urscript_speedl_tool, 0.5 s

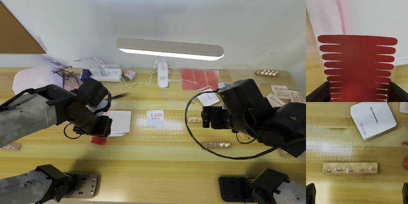R 220 447 186, -1 87 49, 100 0 2, 93. L -204 506 145, 1 100 1, 99 -1 -14, 60. Camera 558, -1 88 47, 100 1 0

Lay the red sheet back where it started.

speedl(in_tool([0.000, 0.000, 0.000, 0.00, 0.00, 0.00]), a=5) # right
rq_move(13) # right
speedl(in_tool([0.033, -0.140, 0.013, 0.00, 0.00, 0.00]), a=5) # left
rq_move(109) # left
